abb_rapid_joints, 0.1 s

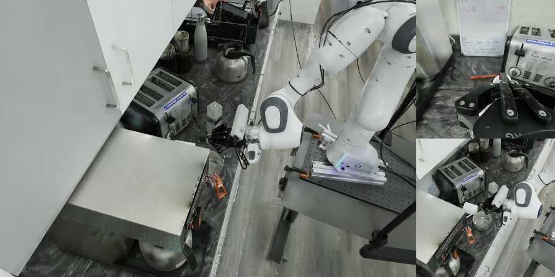R joints -2 4 42 -139 -133 140 -32, 521 343 178, 93 18 -33, 19 -98 -1, 0. Camera 229 953 989, 26 -59 -77, -91 -42 1
MoveAbsJ [-2.0,3.5,42.3,-139.0,-132.8,139.8,-31.8], vmax, fine, tool0;
g_MoveTo 0.0;

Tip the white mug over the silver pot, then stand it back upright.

MoveAbsJ [-3.7,3.2,41.5,-136.8,-130.8,146.8,-36.0], vmax, fine, tool0;
g_MoveTo 40.0;
